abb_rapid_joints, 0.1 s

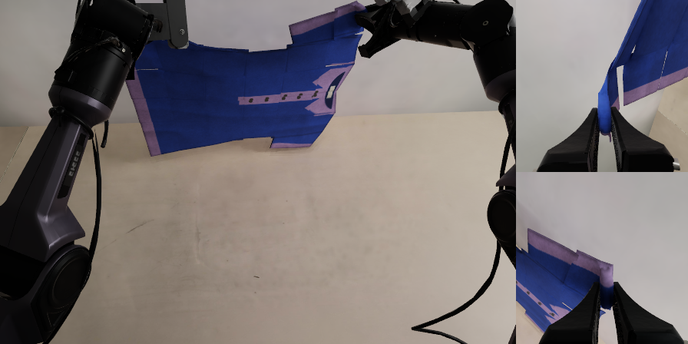R joints -8 122 -131 43 45 -68, 602 -198 383, 81 47 -35, 58 -73 38, 11. L joints -25 114 -136 41 64 59, 539 224 423, 86 28 -42, -44 2 -90, 12. Camera 9 28 704, 60 -3 -80, -5 -100 0
T_ROB_R: MoveAbsJ [-8.0,121.8,-131.1,43.1,44.9,-68.0], vmax, fine, tool0;
T_ROB_R: g_MoveTo 11.4;
T_ROB_L: MoveAbsJ [-24.5,114.4,-135.9,41.3,63.9,58.8], vmax, fine, tool0;
T_ROB_L: g_MoveTo 11.5;

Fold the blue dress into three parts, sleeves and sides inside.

T_ROB_R: MoveAbsJ [-8.3,115.9,-120.7,44.7,44.0,-69.6], vmax, fine, tool0;
T_ROB_R: g_MoveTo 8.1;
T_ROB_L: MoveAbsJ [-25.6,107.8,-123.8,41.8,62.9,55.5], vmax, fine, tool0;
T_ROB_L: g_MoveTo 8.8;
